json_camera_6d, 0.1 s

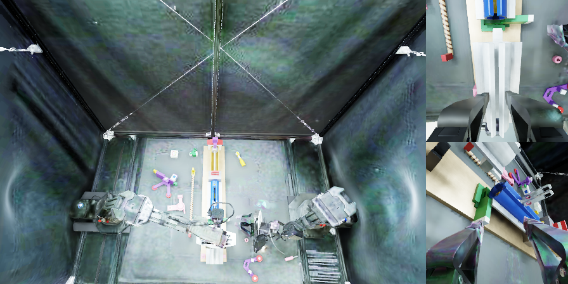R 121 361 1077, -93 -6 36, -11 -90 -41, 48. L 8 420 992, -2 44 90, 100 4 0, 21. Camera 1216, 2 -45 -89
{"right": {"position": [0.121, 0.361, 1.077], "rotation": [-0.353, 0.424, -0.834, -0.107, -0.904, -0.414], "gripper": 0.048}, "left": {"position": [0.008, 0.420, 0.992], "rotation": [0.034, -0.899, 0.436, 0.999, 0.040, 0.005], "gripper": 0.021}}

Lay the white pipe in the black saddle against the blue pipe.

{"right": {"position": [0.121, 0.361, 1.077], "rotation": [-0.353, 0.424, -0.834, -0.106, -0.904, -0.414], "gripper": 0.048}, "left": {"position": [0.009, 0.425, 0.997], "rotation": [0.028, -0.898, 0.439, 0.999, 0.032, 0.001], "gripper": 0.000}}
